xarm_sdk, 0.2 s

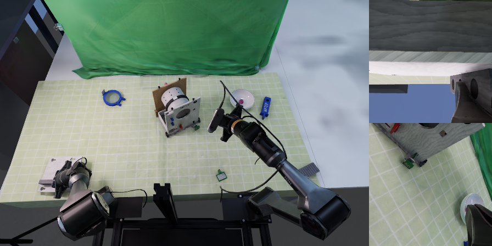R 287 -164 222, 68 19 -71, 72 -38 59, 0. L 74 509 64, 2 74 -67, -100 4 0, 16. Camera -136 -10 934, 49 0 -87, 1 -100 0
right.set_servo_cartesian([287.0, -164.4, 222.1, 140.3, -23.2, 80.3])
right.set_gripper_position(0)
left.set_servo_cartesian([73.8, 508.7, 64.0, 179.6, 47.8, -92.3])
left.set_gripper_position(137)

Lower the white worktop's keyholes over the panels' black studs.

right.set_servo_cartesian([295.9, -147.9, 234.2, 145.4, -32.8, 71.6])
left.set_servo_cartesian([79.0, 509.0, 101.3, 184.9, 47.5, -86.1])
left.set_gripper_position(0)
